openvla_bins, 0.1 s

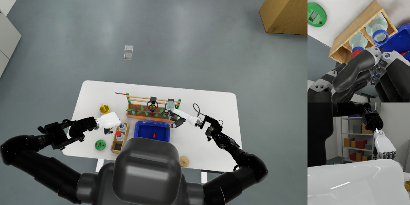R 55 98 973, -92 34 -21, -40 -83 38, 66, tips -37 117 193, -32 202 194, -41 131 146, -61 134 136, -82 139 129. L -212 153 1056, 23 70 68, 81 -53 27, 45, tips 52 106 186, 55 185 196, 56 125 144, 76 130 135, 97 134 126. Camera 1180, 2 -44 -90

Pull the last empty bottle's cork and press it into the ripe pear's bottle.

126 130 132 114 109 141 195 128 128 128 128 128 128 128 128 128 128 128 128 128 128 128 128 128 128 128 128 128 133 128 128 128 128 128 128 128 128 128 128 128 128 128 128 128
